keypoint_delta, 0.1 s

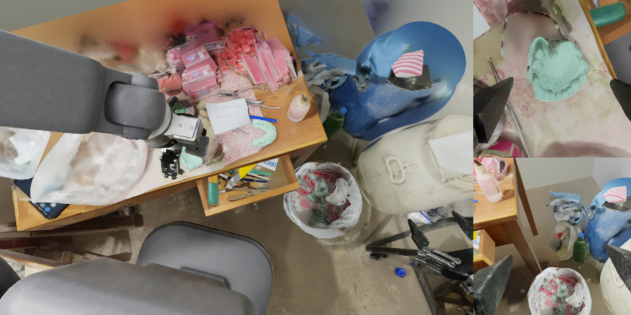R 380 603 11, -14 60 79, 99 1 17, 88. L -120 726 164, 13 99 -3, -23 0 -97, 88. Camera 769, 0 98 21, 100 0 0

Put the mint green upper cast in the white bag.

L503520501501500498500501498
